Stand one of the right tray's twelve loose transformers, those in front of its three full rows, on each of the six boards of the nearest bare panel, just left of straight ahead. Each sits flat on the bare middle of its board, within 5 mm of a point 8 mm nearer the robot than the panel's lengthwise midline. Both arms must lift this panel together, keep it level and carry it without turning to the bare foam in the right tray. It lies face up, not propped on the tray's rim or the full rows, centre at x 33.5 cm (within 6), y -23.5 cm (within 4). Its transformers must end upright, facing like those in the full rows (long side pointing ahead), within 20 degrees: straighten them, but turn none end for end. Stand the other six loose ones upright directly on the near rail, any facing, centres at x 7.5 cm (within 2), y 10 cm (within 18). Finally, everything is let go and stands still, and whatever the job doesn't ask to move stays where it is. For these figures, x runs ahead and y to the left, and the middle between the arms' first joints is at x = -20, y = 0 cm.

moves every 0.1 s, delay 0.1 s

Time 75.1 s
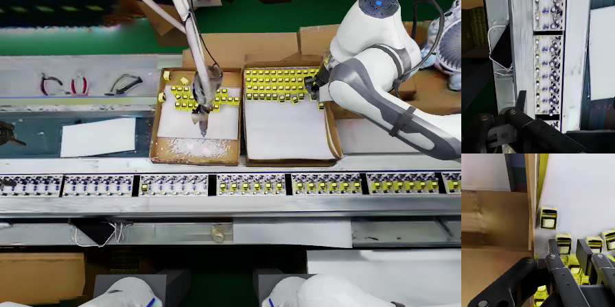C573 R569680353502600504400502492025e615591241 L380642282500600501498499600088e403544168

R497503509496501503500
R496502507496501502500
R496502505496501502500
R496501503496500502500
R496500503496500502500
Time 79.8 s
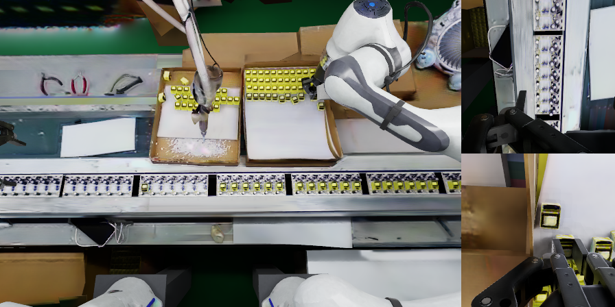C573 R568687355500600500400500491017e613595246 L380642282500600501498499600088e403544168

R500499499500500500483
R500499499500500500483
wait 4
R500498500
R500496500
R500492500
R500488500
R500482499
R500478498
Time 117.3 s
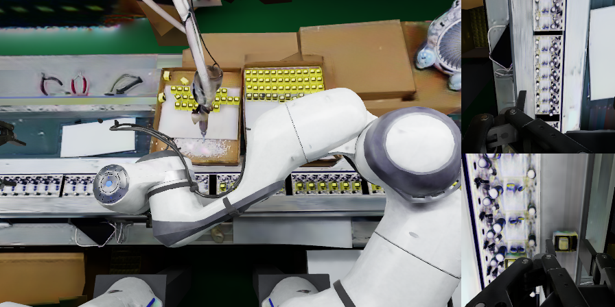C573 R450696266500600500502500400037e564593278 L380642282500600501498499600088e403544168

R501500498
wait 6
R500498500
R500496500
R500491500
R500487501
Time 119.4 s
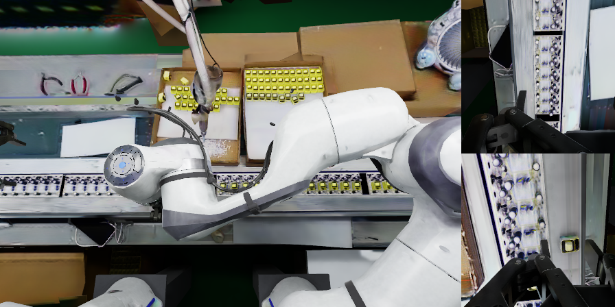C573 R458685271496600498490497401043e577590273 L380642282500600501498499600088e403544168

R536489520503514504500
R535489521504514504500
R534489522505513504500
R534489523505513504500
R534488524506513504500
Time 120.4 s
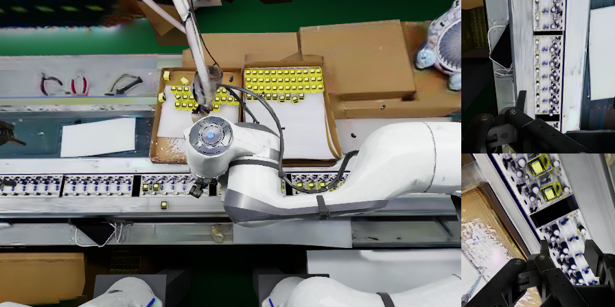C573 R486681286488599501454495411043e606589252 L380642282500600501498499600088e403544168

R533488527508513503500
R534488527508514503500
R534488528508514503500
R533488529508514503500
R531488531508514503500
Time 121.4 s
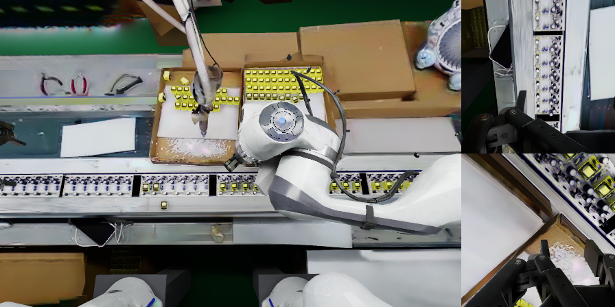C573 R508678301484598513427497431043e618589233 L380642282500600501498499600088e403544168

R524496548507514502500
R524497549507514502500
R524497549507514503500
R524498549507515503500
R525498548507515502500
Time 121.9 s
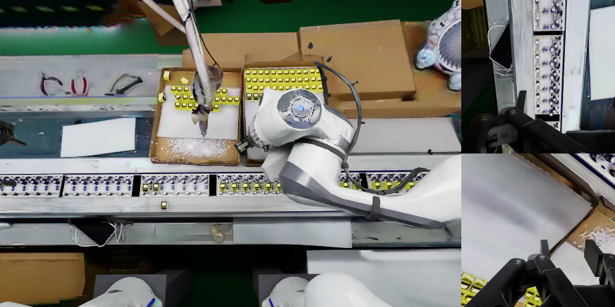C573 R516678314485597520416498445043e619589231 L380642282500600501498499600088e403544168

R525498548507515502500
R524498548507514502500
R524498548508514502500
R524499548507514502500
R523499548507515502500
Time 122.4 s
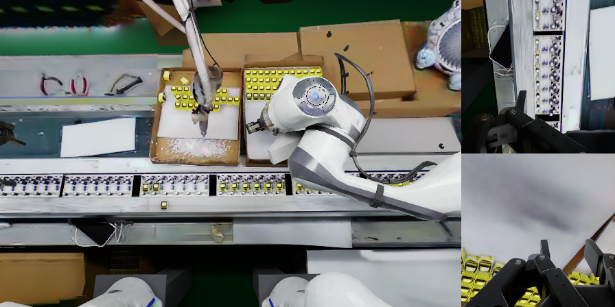C573 R525678327488595527408499461043e619590231 L380642282500600501498499600088e403544168

R522500548507515502500
R521500549507514501500
R521501549507514501500
R521501549507514501500
R520502548506514501500
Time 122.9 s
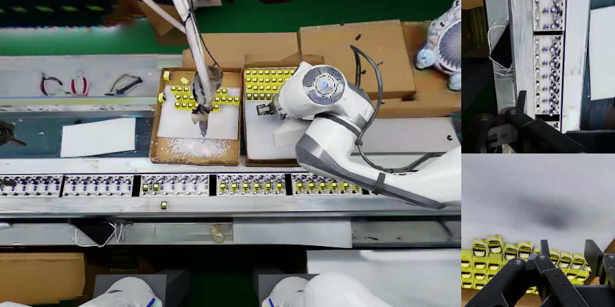C573 R534678340492594535402500478043e619591233 L380642282500600501498499600088e403544168

R519503545506513502500
R514503538505510501500
R511504534504508501500
R509505530504506501500
R508505529504506501500
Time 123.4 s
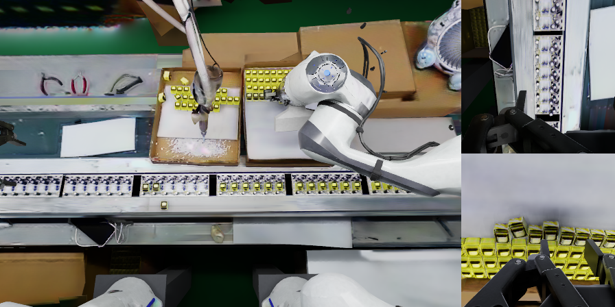C573 R539678350497592539400500491043e618592236 L380642282500600501498499600088e403544168

R508506526504505500500
R505505522503504500500
R504506521503503500500
R504506521503503500500
R504507521503503500500
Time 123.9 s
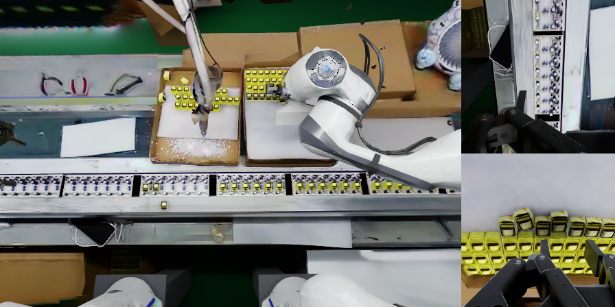C573 R541678354498592540400500495043e617593238 L380642282500600501498499600088e403544168

R503507520502502501500
R502507518
R502507518
R501506516
R501506514
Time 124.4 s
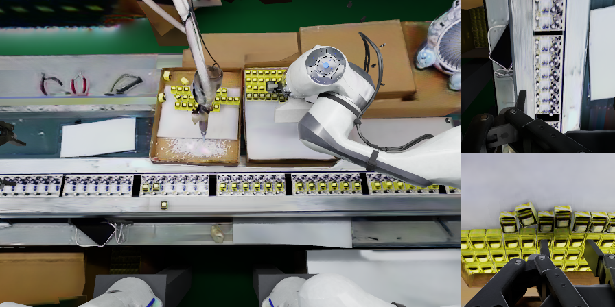C573 R542679357498591540400500497043e616594240 L380642282500600501498499600088e403544168

R501505513
R501505512
R501505512
R501505511
R500505508
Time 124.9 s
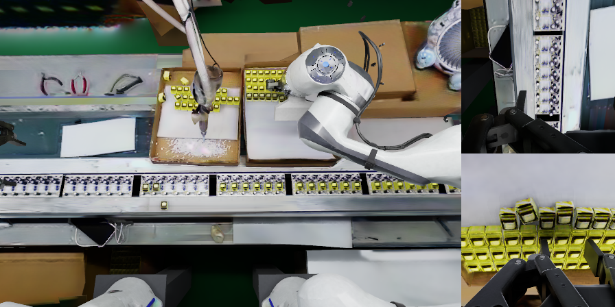C573 R542679359498591542400499497043e616595241 L380642282500600501498499600088e403544168

R500503504
hold
R502499499
R503498498
R502497498
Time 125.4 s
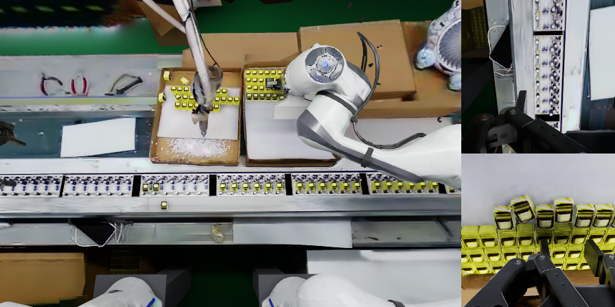C573 R541681360497591542400498498043e616599242 L380642282500600501498499600088e403544168

R502497498
R502496498
R501496498
R501497498
R501498498
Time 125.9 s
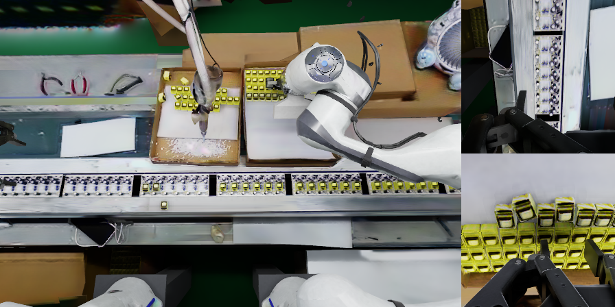C573 R542681361498591542400499497043e616599242 L380642282500600501498499600088e403544168

R502499497
R502500497
R502500497
R501501497500500499494
R501502497500500499494
R501505497500500499495
R501507497
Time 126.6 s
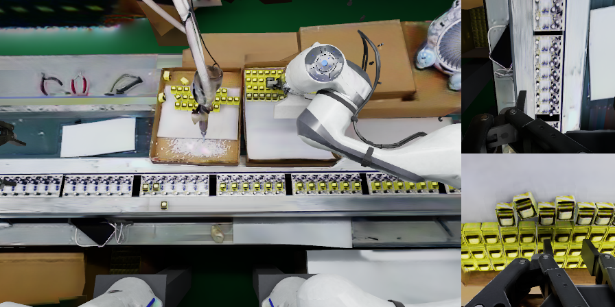C573 R542680361498591542400499497037e616599242 L380642282500600501498499600088e403544168

R500510497
R500512498
R500512498
R498512499
R497510500
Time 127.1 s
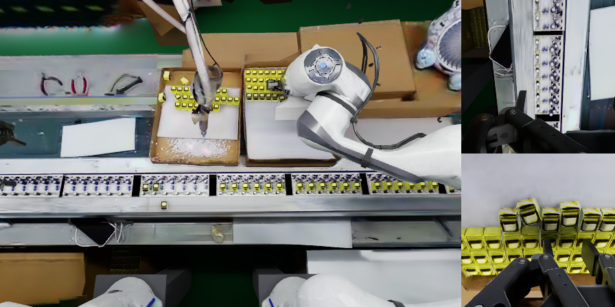C573 R543682360499591542400500497037e616599242 L380642282500600501498499600088e403544168

R496509501
R495507501
R494506501
R494505502
R494505502
R494505502
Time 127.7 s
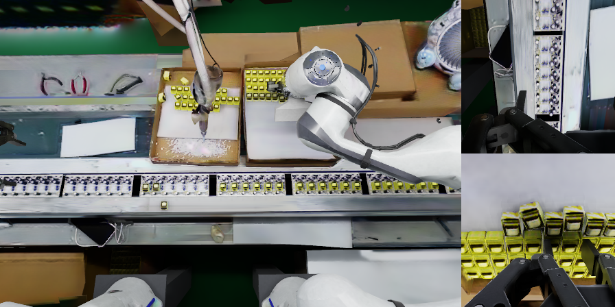C573 R543684360500591541400501497037e616599242 L380642282500600501498499600088e403544168

R496503502
R497502502
R499500502
hold
hold
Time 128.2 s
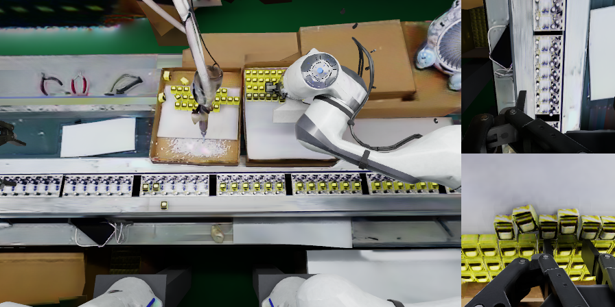C573 R542685360499591542400500497037e616599243 L380642282500600501498499600088e403544168

hold
R500500500
R500501499
R500502496
R500503493
R500504489
R499504484
R499504478
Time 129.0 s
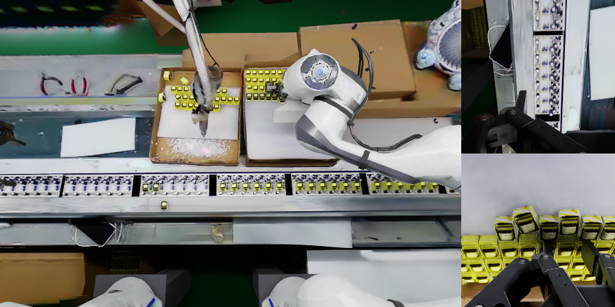C573 R542685360499590543400500498037e616599242 L380642282500600501498499600088e403544168

R499504473
R500504469
R501504466
R501504465
R502504464
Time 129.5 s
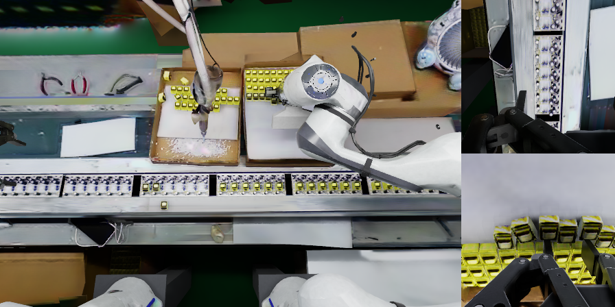C573 R541685356498590544400499497037e618599239 L380642282500600501498499600088e403544168

R502500468
R503495472
R503490478496500498500
R502485484494501498500
R500485485488501498500
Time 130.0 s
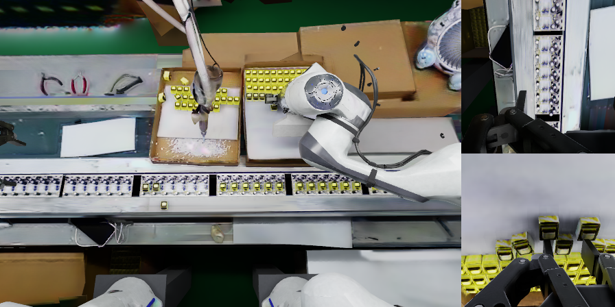C573 R541685350496590543400497497037e620599236 L380642282500600501498499600088e403544168

R498486484482500497500
R497489486478499497500
R496491490477498496500
R496493494481497496500
R495494495481497497500
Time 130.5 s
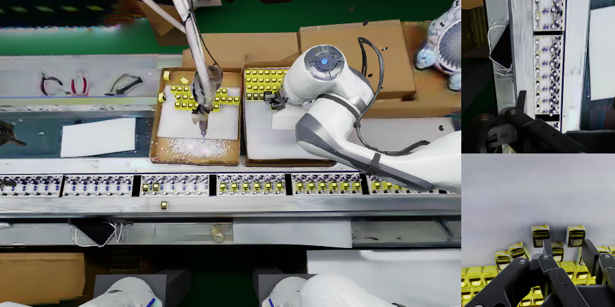C573 R539682346497597525400497500037e617596239 L380642282500600501498499600088e403544168

R495495493480497498500
R498495493483497499500
R499493494485497499500
R500493493487497499500
R501493493490496499500
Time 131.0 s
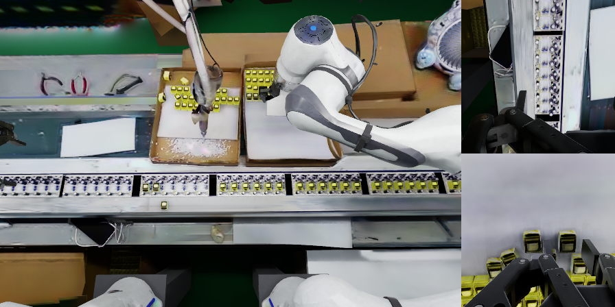C573 R537683345499600508400499501037e612595247 L380642282500600501498499600088e403544168

R502493493493496499500
R502493493495496500500
R502493492495496500500
R502493492495496500500
R503493494496497500500
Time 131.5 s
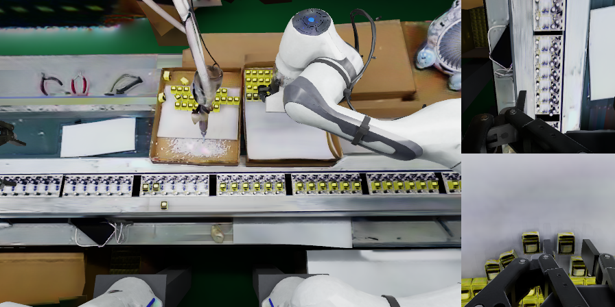C573 R536682345499600503400499500037e610595249 L380642282500600501498499600088e403544168

R502494496498498499500
R501497498
hold
R499501499
R499502499
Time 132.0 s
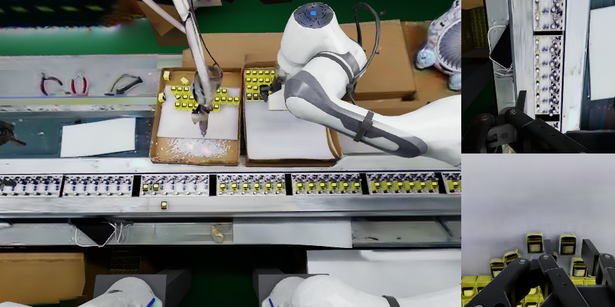C573 R537680344500600500400500498037e610592249 L380642282500600501498499600088e403544168

R499502499
R499502499
R499502499
R499502499
R499502499
R499502499
R499502499
R498503500500500501494
R497504502500499501494
R496507503500498501495
R494509505
R495508506
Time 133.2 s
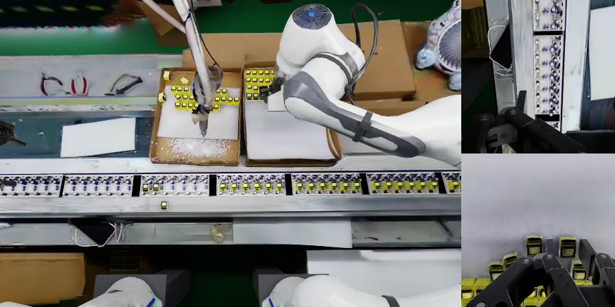C573 R537682343501600500400501497031e609593250 L380642282500600501498499600088e403544168

R496509507
R497509509
R498510510
R498510510
R498510511
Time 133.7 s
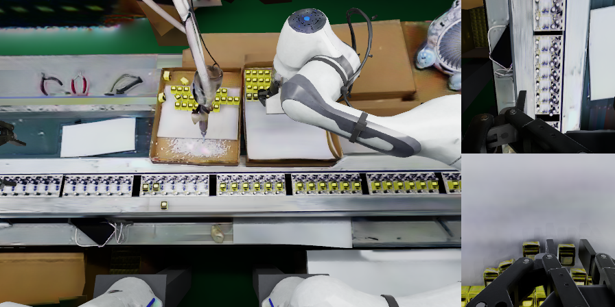C573 R537684342501600498400501497031e609593250 L380642282500600501498499600088e403544168

R498509511502499502500
R498507512503499502500
R498506512503499502500
R498504512503499502500
R498504512503499501500
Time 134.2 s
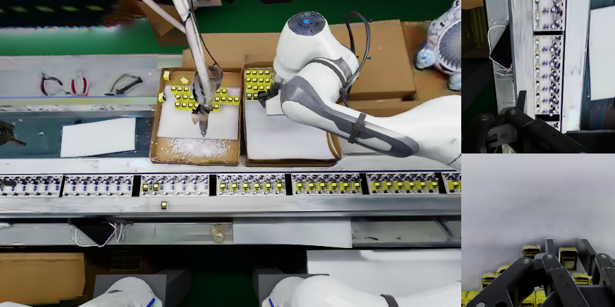C573 R537686342501600497400501497031e609594251 L380642282500600501498499600088e403544168

R497504512503499501500
R497504512503499501500
R497504510
R498503507
R499502504
hold
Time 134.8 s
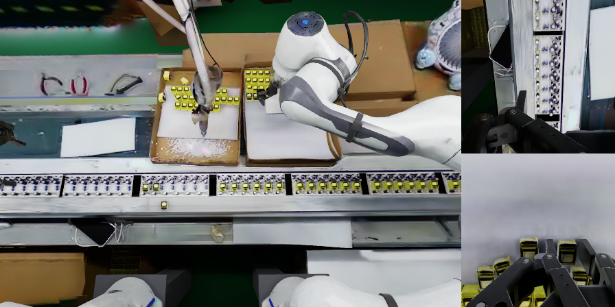C573 R536687345500600500400500496031e609595252 L380642282500600501498499600088e403544168

hold
R501498499
R501498499
R501498499
R501498499
R501498499
R501498499
R501498499
R501498499
R501498499500500500469
R501498499500500500469
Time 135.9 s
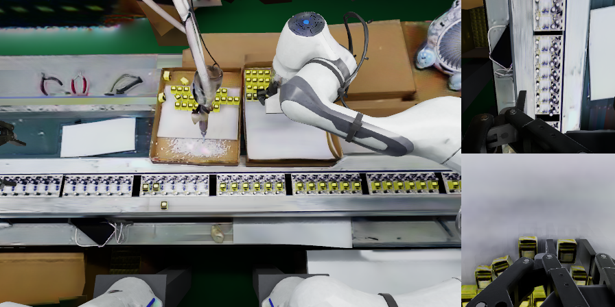C573 R536687345499600500400499496030e609596252 L380642282500600501498499600088e403544168

R501498499500500500472
R501499498500500500483
R501499498500500500483
R502499498500500500483
R502499498
R502499498
R501499498
R500499498
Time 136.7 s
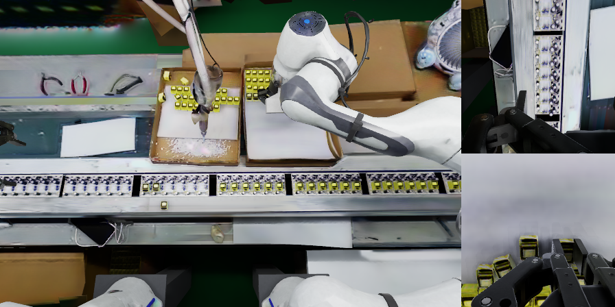C573 R536687345499600500400499496018e609596252 L380642282500600501498499600088e403544168

R499498498
R499496498
R499492498
R499488498
R499483497
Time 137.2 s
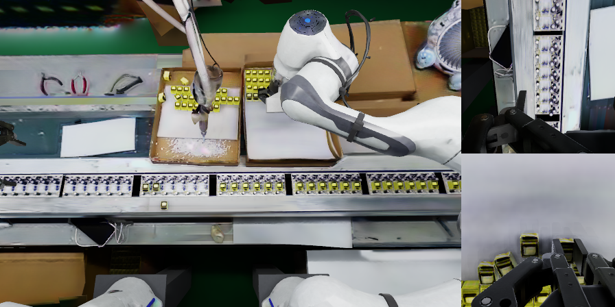C573 R536686346499600501400499495017e609596251 L380642282500600501498499600088e403544168

R500479495
R498478491
R497478488
R493482482497501499490
R490486477497501499490
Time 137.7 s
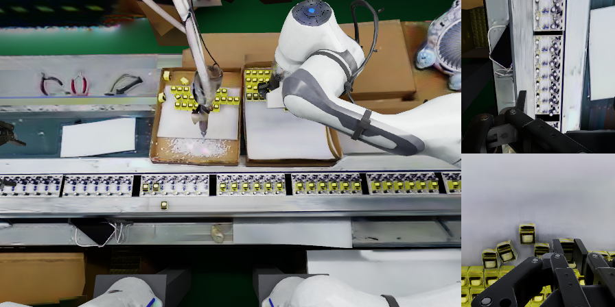C573 R535678345499600503400499495018e609593250 L380642282500600501498499600088e403544168

R485491470497502499490
R481494465497503499490
R479497462497503500490
R478497461498503500490
R478497461498504500490
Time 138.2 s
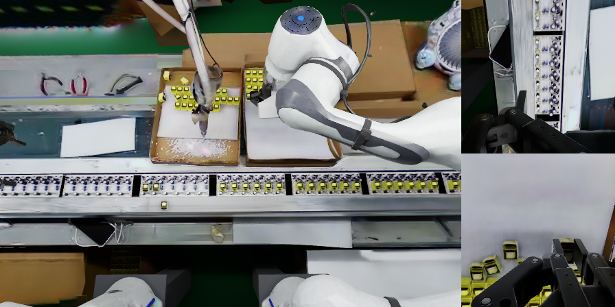C573 R529676336499600502400499493018e610590248 L380642282500600501498499600088e403544168

R478496462498504500490
R478496464499504500490
R478495465499504500490
R477495466499504500490
R477495467500504500490
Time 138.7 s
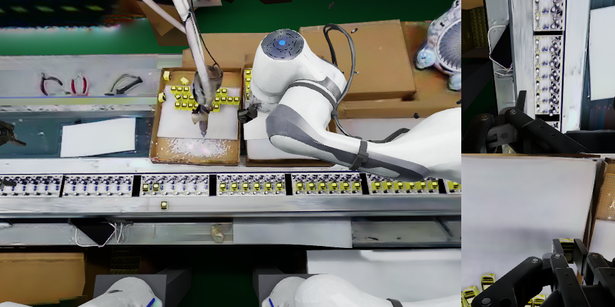C573 R520676322499600500400499493018e611589245 L380642282500600501498499600088e403544168

R477494467500504500490
R477494468500504500490
R477493468500504500490
R477493469500504500490
R476494470500504500490
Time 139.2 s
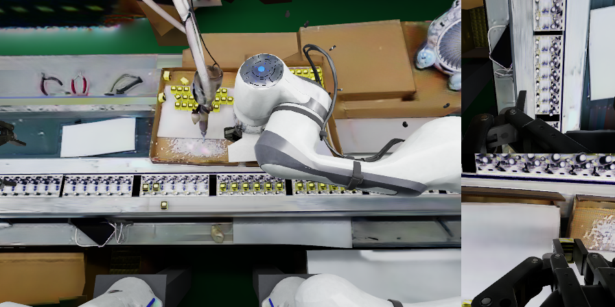C573 R512676309500600500400500493018e611588244 L380642282500600501498499600088e403544168

R475494471500504500490
R472496473500504500490
R470497475501504500490
R467498478501504500490
R465499481501504500490
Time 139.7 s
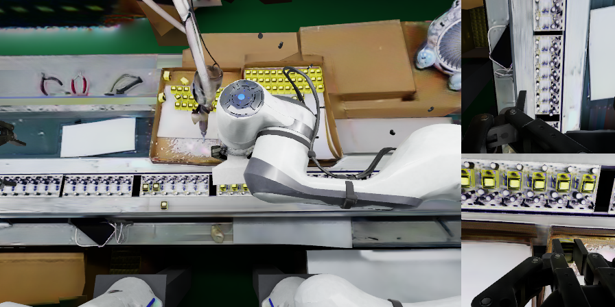C573 R503677295499600499400499494018e610586246 L380642282500600501498499600088e403544168

R464500483501504500490
R463502485501504500490
R463503485501503500490
R463505485501503500490
R463506485502503500490
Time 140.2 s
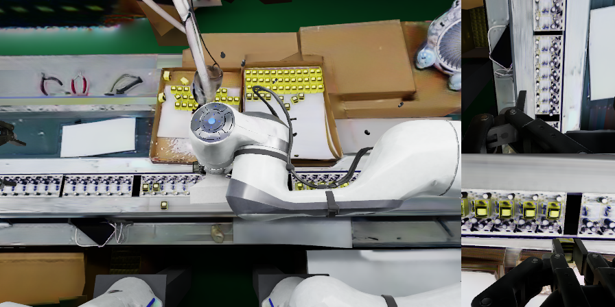C573 R492678287499600499400499494018e605585252 L380642282500600501498499600088e403544168

R462507486502504500490
R462507487502504500490
R462507488503503500490
R462507489503503500490
R462507489503503500490
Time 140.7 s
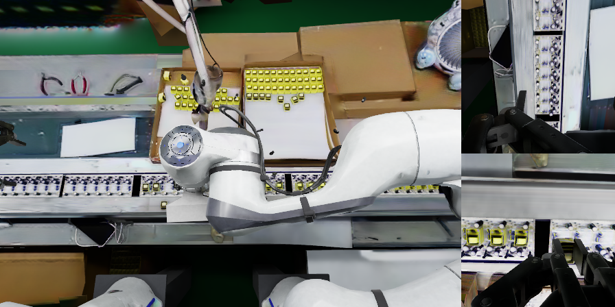C573 R481681277500600497400500495018e596584259 L380642282500600501498499600088e403544168

R461507490503503500490
R460507491503504500490
R461508494503504501490
R462509496503504501490
R467511500503503501490
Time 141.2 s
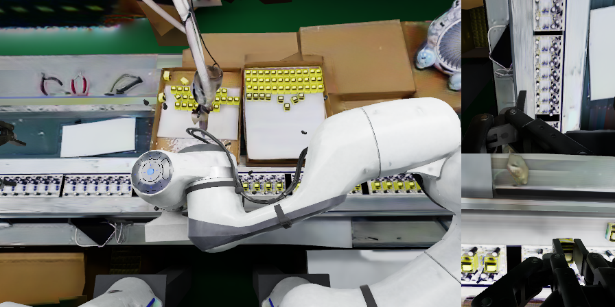C573 R470684267500600497400500495018e586584267 L380642282500600501498499600088e403544168

R472514503503503501490
R478515507503503501490
R482516510503504501490
R486511511503504501490
R487510512502504501490
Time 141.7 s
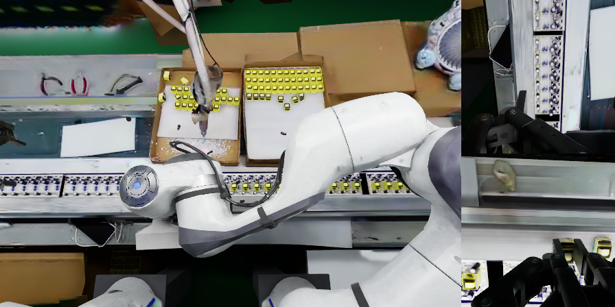C573 R465689264501600498400501495018e579586271 L380642282500600501498499600088e403544168

R488509512502503501490
R487508511502503501490
R487508510503503501490
R486508510503503501490
R486508510502503502490
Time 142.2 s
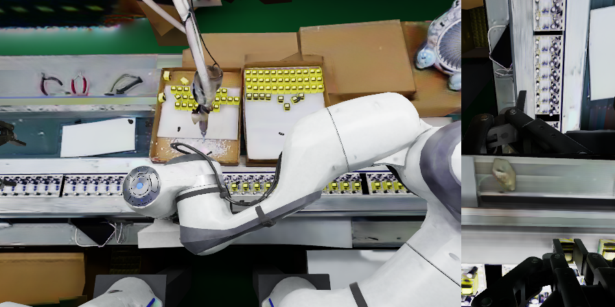C573 R465692264501600498400501495018e578586272 L380642282500600501498499600088e403544168

R486508510502503502490
R487507510502503502490
R487506509502503501490
R487504508502503501490
R486503508502503501490
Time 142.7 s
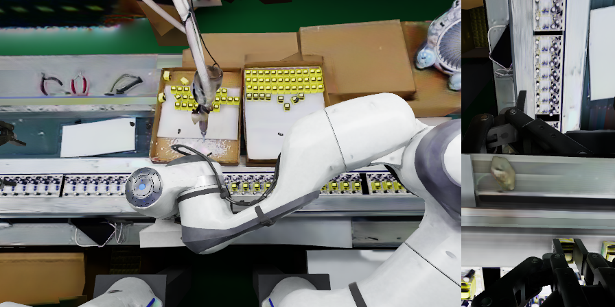C573 R465695265501600498400501495018e577587272 L380642282500600501498499600088e403544168

R486503509502503502490
R486502509502503502490
R487502509502503502490
R488502507501502501490
R491501504
